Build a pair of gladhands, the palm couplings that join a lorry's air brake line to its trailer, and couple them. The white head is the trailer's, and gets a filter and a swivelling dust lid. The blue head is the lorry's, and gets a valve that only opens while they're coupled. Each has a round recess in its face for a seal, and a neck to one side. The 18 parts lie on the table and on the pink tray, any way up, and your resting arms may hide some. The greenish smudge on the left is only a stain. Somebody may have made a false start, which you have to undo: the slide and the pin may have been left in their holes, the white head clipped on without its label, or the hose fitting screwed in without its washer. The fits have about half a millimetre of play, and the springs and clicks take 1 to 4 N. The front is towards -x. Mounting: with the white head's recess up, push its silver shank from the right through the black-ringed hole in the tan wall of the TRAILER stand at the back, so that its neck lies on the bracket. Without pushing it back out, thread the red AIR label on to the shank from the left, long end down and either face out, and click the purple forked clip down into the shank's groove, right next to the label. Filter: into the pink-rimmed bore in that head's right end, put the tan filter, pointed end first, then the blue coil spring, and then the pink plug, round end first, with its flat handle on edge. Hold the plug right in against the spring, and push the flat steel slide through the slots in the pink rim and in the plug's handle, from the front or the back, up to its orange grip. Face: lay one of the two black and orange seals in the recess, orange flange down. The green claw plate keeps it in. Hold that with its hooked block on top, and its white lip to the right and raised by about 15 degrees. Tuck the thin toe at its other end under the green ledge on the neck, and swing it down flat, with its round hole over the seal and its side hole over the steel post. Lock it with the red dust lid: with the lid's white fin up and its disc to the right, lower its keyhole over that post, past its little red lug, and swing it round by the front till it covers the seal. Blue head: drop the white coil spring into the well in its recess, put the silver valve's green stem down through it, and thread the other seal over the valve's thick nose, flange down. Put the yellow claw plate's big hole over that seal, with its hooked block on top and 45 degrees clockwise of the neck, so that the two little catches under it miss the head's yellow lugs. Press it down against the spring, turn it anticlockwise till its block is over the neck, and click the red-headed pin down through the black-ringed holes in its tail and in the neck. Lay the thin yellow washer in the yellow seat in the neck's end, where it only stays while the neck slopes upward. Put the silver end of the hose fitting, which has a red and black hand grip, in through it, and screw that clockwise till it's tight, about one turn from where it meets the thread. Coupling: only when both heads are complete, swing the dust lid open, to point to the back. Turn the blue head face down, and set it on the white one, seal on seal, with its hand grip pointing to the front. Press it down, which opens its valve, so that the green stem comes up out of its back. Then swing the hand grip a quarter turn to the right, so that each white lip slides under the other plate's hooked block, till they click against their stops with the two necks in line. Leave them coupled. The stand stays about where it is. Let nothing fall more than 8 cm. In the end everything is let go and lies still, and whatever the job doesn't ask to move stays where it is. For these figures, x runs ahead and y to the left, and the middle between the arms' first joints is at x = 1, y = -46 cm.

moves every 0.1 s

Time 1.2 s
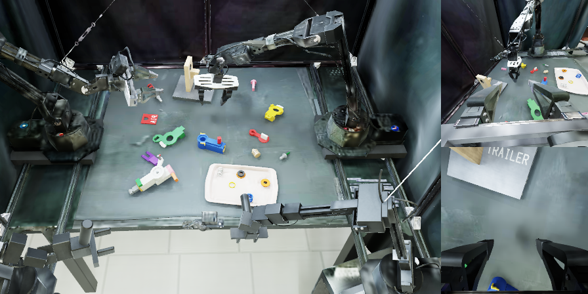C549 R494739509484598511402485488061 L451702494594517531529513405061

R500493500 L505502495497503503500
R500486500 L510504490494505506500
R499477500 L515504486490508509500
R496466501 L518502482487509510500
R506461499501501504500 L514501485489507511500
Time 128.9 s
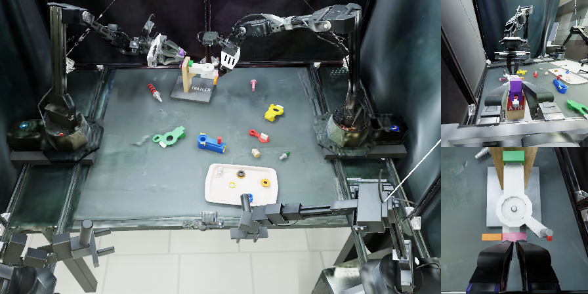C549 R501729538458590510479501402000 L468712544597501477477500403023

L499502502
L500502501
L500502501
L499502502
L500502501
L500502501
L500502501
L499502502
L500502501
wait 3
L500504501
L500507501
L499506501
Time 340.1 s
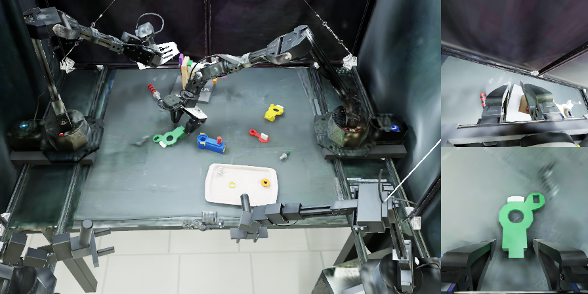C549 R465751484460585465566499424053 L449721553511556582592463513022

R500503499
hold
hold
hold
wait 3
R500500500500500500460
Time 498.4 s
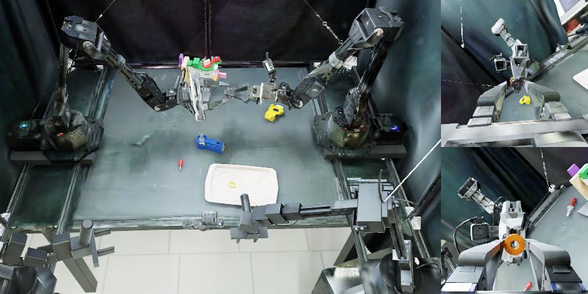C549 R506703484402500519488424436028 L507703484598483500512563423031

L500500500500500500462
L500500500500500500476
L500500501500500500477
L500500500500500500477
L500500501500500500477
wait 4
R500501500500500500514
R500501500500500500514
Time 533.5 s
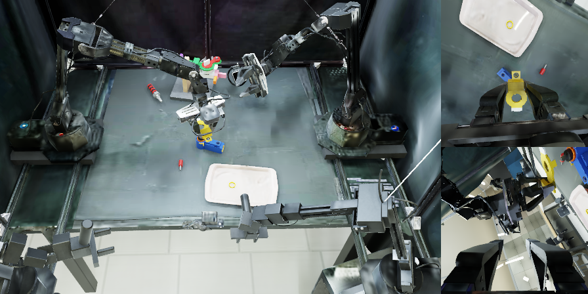C549 R516705487439494421463414535031 L489731464514596477410502456034

L500511496500502503490
L501511496500502503490
L501511495499502502490
L501509496
L501505497
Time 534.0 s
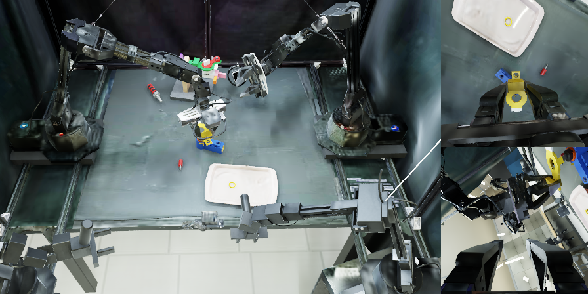C549 R516705487440494421463414534031 L490734464511597477410500457034

L500503496
L500504496
L500504497
L500504497
L500504497
L500503497
L500502498
L500502497
L500502497
L500502498
L500502498
L500502497
L500502498
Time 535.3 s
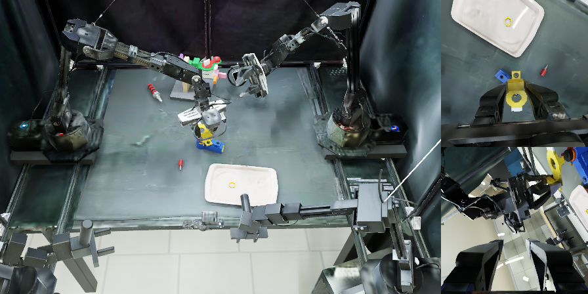C549 R516705487440494421463414534031 L490735464511597477410500457034

L500502498
hold
hold
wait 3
L500503499
L500506499
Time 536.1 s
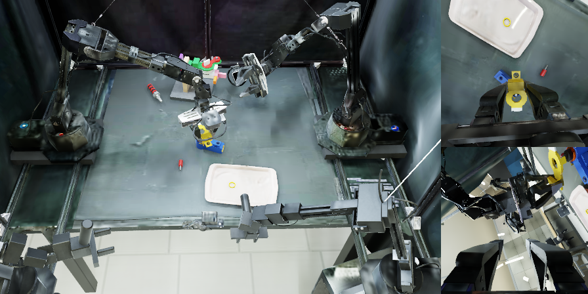C549 R516705487440494421463414534031 L490736463510597476409499458034

L500509500
L499510500500501501490
L498509500
L497509500
L498509501
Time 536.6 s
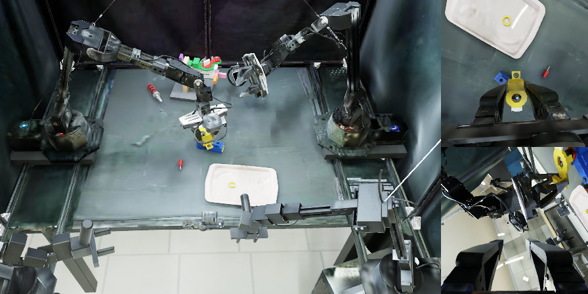C549 R516705487440494421463414534031 L490738463510597476409500459034

L498508501
L497506501
L496505501
L496504501
L496504501
L496504501
L496504502
L496504501
L496504501
L495504501
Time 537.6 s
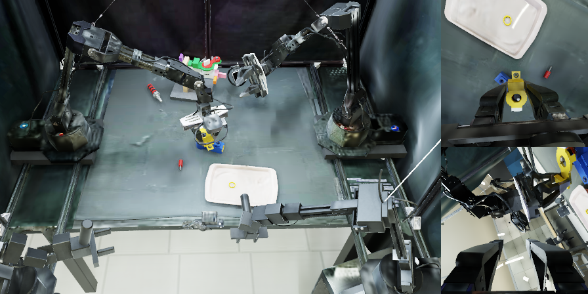C549 R516705487440494421463414534031 L491739463510596476409500459034

L496504501
L497502501
L497502501
L498501501
L498501501
L497502501
L497502501
L498501501
L498501501
L498501501
L498501501
L498501501
L498501501
L498501501
hold
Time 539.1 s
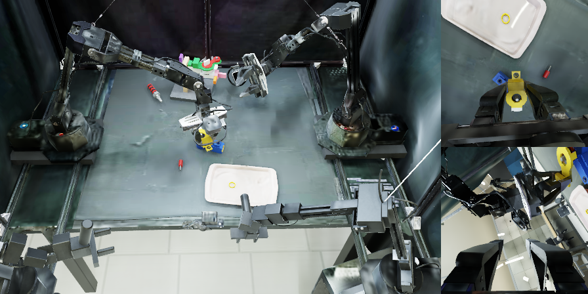C549 R516705487440494421463414534031 L490740463509597476409499459034

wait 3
L500500501
L500500501
L500502501
L500502501
L500503501
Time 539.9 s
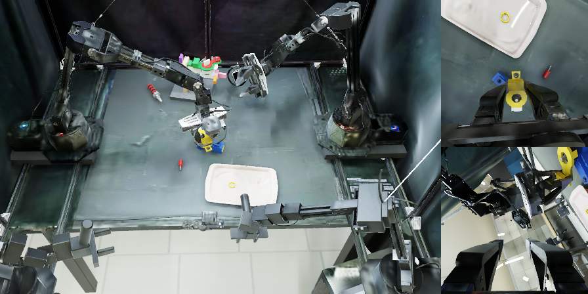C549 R516705487440494421463414534031 L490741463510597476409499459034

L501504501
L500503501
L499503500
L500503501
hold
L500502501
L500502501
L500502500
L500502500
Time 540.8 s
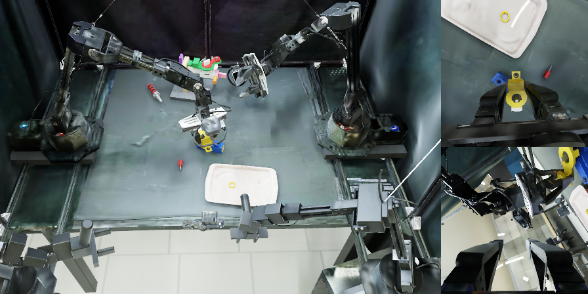C549 R516705487440494421463414534031 L489742463510597476409499459034

hold
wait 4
L500501501
L500502501
L500503501499500499490
L499504501
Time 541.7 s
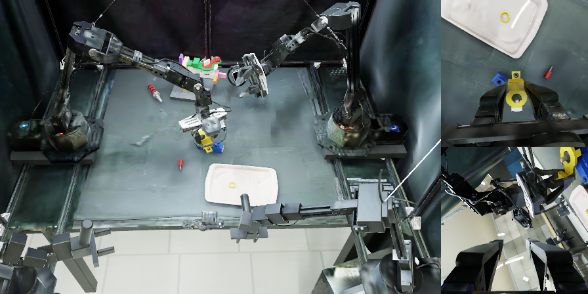C549 R516705487440494421463414534031 L490742463510596475409499459034

L499504501
L499503500
L499502500
L499502500
L499503500
L498502500
L498502500
L499501500
hold
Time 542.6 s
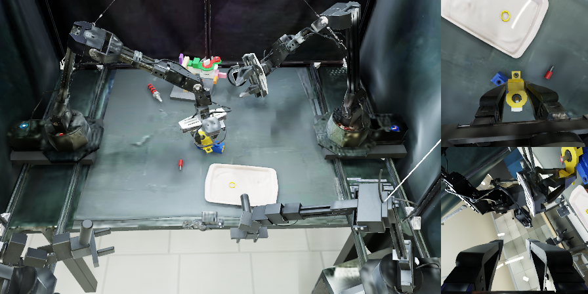C549 R516705487440494421463414534031 L490743463510596475409499459034

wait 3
L500500501499497500490
L501500501499494500490
L502500501499491500490
L503499501500490500490
L502499502500491500490
L501499501500492500490
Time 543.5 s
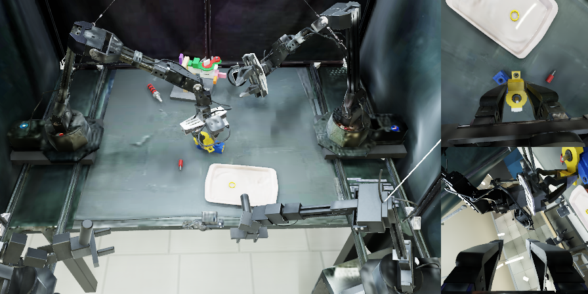C549 R516705487440494421463414534031 L491743464513596476415499448034

L501499501500492500490
L502499502500491500490
L501499502500491500490
L501499502500491499490
L501498501501492499490
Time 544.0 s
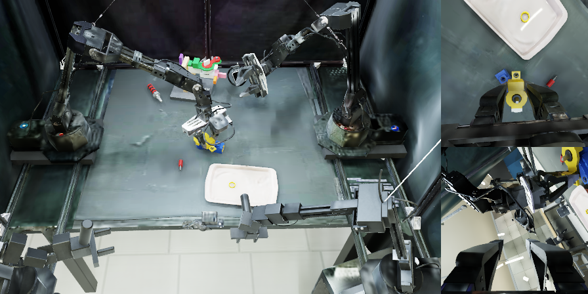C549 R516705487440494421463414534031 L492743464517596477422498437034

L501499502501492500490
L501498502501492500490
L502499502500491500490
L502499503500491499490
L501499502501492499490
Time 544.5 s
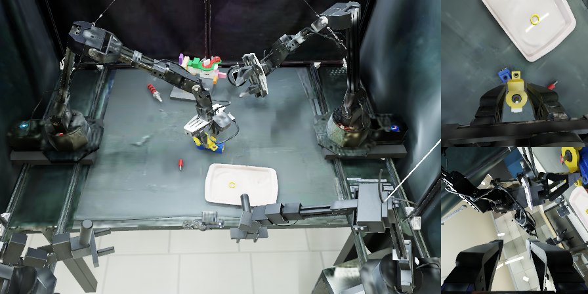C549 R516705487440494421463414534031 L493743465519596479431498428034

L500499502501495500490
hold
hold
hold
hold
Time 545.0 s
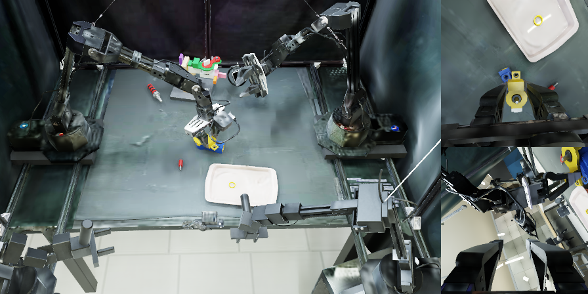C549 R516705487440494421463414534031 L493743466520596480433499426034

hold
hold
hold
hold
L500499501500497499490
L501499502499494499490
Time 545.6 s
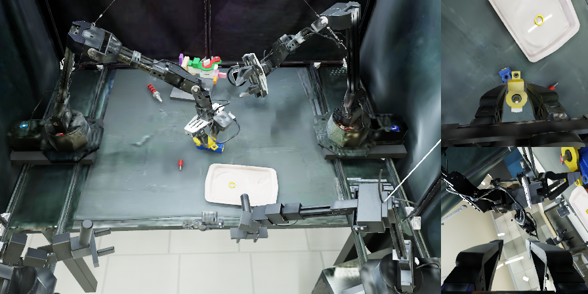C549 R516705487440494421463414534031 L493743466520596481435499424034

L502498503499492498490
L503498503499491498490
L502498503499491498490
L502499503499491499490
L502499503499491499490
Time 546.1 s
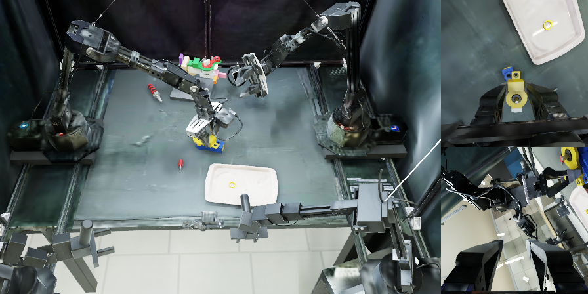C549 R516705487440494421463414534031 L494743467524596483446499416034

L503499503500491499490
L502498503500491499490
L502499503500492499490
L502498503500492499490
L502499502500492499490
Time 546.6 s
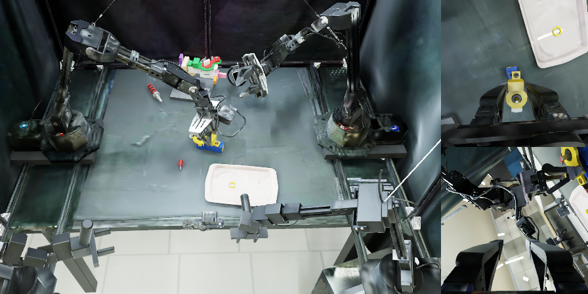C549 R516705487440494421463414534031 L494743469526596487459499409034

L502498503500492499490
L502499503500492499490
L502499503500492499490
L502499503500492499490
L502499501500495499490
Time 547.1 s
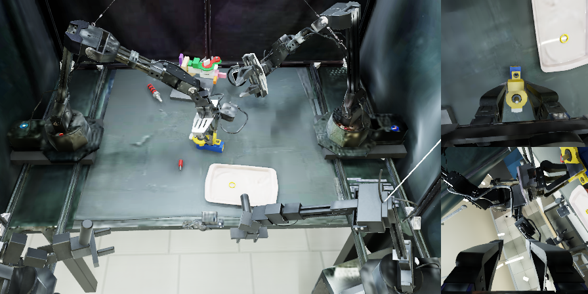C549 R516705487440494421463414534031 L495743470528596490470499404034

hold
hold
hold
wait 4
L501499500500500499521
L500499501500500500521
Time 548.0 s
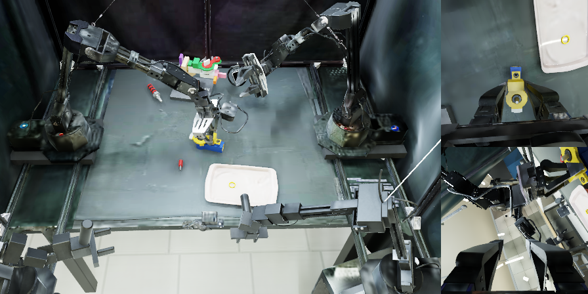C549 R516705487440494421463414534031 L495743470528595491472499404043

L500499500500500500517
hold
L501498500
L501498499
L501498499
L501498499
L501498500
L501498500
L501498499
L502498499
L502498499
L502498500
L502498500
L502498500
L501498499
L501498499
L501498500
L502498500
L501498500
L501498500
L501492500
L501486500
